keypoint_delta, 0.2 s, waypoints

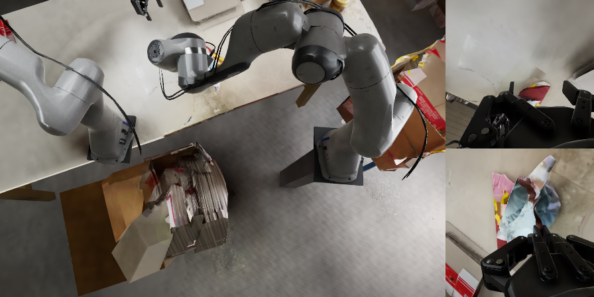R -104 1075 580, 29 91 31, -58 42 -69, 9. L -271 990 787, 25 93 -28, 49 13 86, 80. Camera 1147, 0 98 22, 100 0 0

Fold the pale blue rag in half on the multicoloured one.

R496500500494504496505496508 L500500500498499496502500504
